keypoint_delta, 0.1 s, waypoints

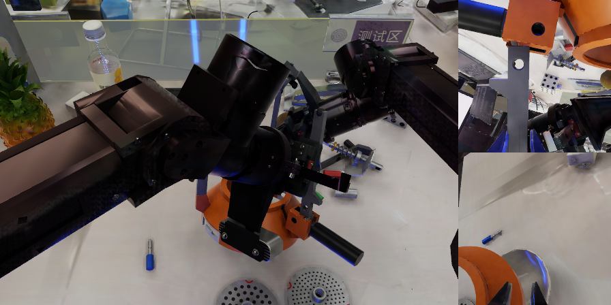R 58 456 405, -85 53 0, 27 43 86, 14. L 96 367 289, 65 68 35, -70 34 63, 14. Camera 604, 0 76 65, 100 0 0

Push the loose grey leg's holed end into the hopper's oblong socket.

R500500500504505512496493488 L499496504510490500492500517
